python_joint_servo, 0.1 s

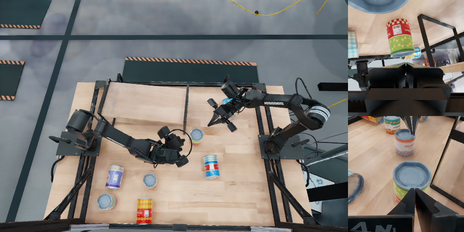R joints -40 86 42 -18 -56 -60, 79 -138 125, -48 73 -49, 83 56 3, 0. L joints -14 108 62 1 -46 -23, -1 -10 120, 55 -67 -49, 82 54 18, 0. Camera -302 30 1035, 42 0 -91, 2 -100 0
right.servo_j([-0.690, 1.501, 0.733, -0.320, -0.983, -1.048])
right.gripper.move(0.000)
left.servo_j([-0.245, 1.879, 1.088, 0.022, -0.794, -0.396])
left.gripper.move(0.000)

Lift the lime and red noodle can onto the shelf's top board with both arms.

right.servo_j([-0.680, 1.633, 0.845, -0.456, -0.971, -1.189])
left.servo_j([-0.242, 2.008, 1.278, -0.175, -0.836, -0.516])
